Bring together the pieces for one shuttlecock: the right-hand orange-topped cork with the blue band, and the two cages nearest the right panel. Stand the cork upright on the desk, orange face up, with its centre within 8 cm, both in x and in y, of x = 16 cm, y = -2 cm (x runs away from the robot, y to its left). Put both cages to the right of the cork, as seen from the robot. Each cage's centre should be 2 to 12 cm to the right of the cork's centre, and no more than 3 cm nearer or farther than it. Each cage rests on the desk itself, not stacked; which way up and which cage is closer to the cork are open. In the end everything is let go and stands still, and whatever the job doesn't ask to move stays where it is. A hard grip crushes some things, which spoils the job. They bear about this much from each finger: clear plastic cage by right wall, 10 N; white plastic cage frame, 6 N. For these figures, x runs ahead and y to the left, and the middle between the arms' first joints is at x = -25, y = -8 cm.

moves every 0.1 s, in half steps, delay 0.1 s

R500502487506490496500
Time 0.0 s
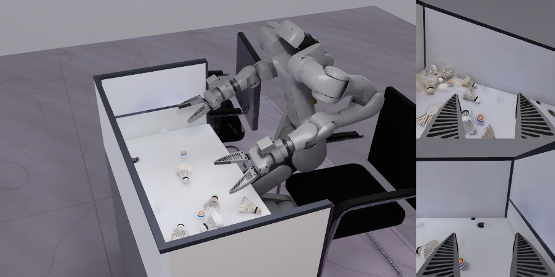C534 R472767687414539467465500594119e629722725 L511760569410532471461469586118e662723636

R503504475512480490500
R500502464516472487490
R499500457516470487490
R498498454516468487490
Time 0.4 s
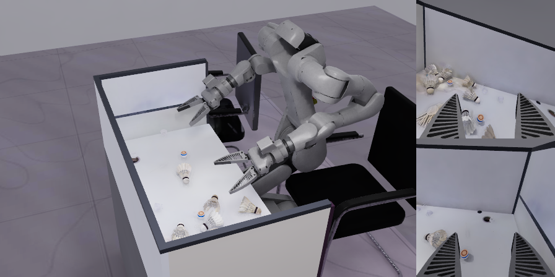C534 R473770683423549460452495587111e620732731 L511760569410532471461469586118e662723636

R498496454516468487500
R494496457517468487492
R494496459519466488495e295544600
R490494464519468488492
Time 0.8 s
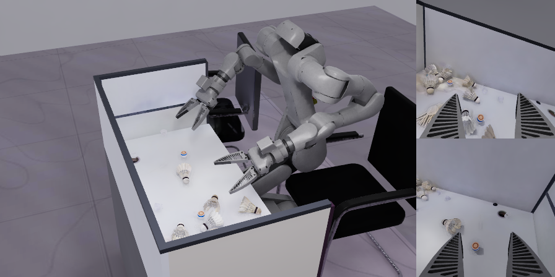C534 R474771675439562450433494574099e590750744 L511760569410532471461469586118e662723636

R492504469525466484494e249416657
R496506471529460479491e232376651
R494502476534454478495e225344634
R487496483536452477492e236314610
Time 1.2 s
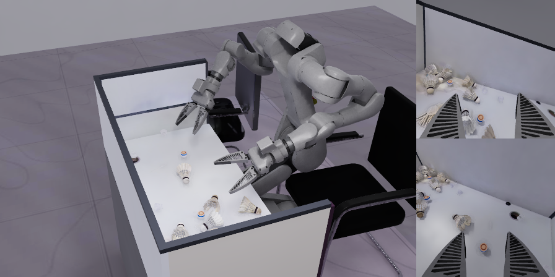C534 R476774667453569445421495561086e563745760 L511760569410532471461469586118e662723636

R478490490537454480495e266294576
R477496492534458483491e313290540
R474498495531462486494e355298513
R475500493528466493492e372388472
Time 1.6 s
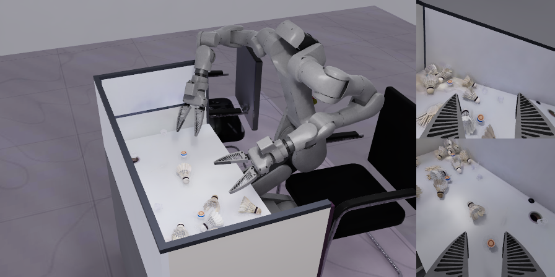C534 R478777663481584450406500535074e528719771 L511760569410532471461469586118e662723636

R462488493525470501500e379492430
R464490483526464503494e371500417
R469492474532458505500e362466407
R468496476537452509493e359430404
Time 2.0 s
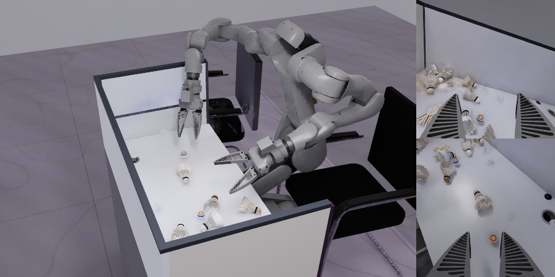C534 R479781663493591458403503522065e513710767 L511760569410532471461469586118e662723636

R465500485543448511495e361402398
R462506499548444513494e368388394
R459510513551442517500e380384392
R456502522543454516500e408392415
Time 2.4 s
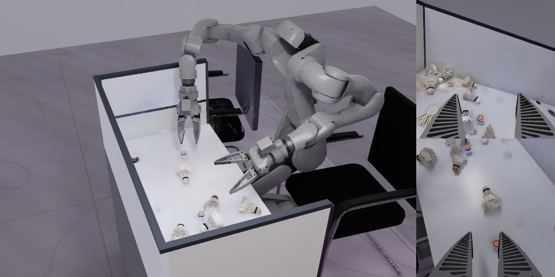C534 R480786659502595469400503503055e499705756 L511760569410532471461469586118e662723636

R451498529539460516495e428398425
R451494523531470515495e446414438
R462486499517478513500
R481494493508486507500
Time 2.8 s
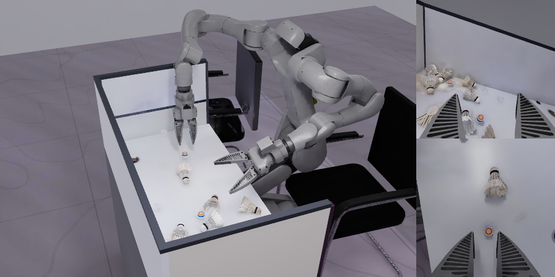C534 R476788665501600491402499481049e487692744 L511760569410532471461469586118e662723636

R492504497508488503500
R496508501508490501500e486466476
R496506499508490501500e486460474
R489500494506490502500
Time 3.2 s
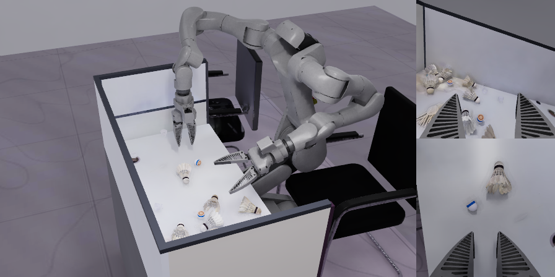C534 R475790665500600498404500473049e484687739 L511760569410532471461469586118e662723636

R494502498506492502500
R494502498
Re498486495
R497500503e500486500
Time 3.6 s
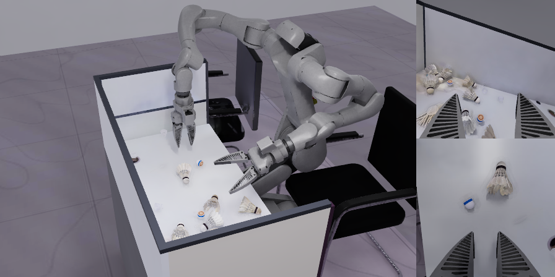C534 R474791665499600501405500469049e483684736 L511760569410532471461469586118e662723636

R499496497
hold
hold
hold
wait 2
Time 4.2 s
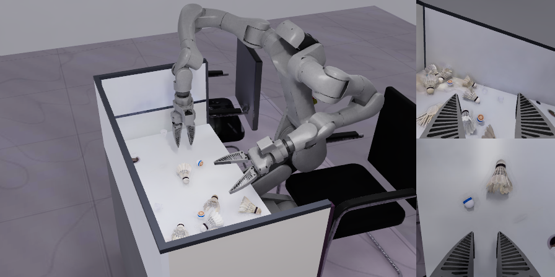C534 R474790665499600501405499469049e482683735 L511760569410532471461469586118e662723636

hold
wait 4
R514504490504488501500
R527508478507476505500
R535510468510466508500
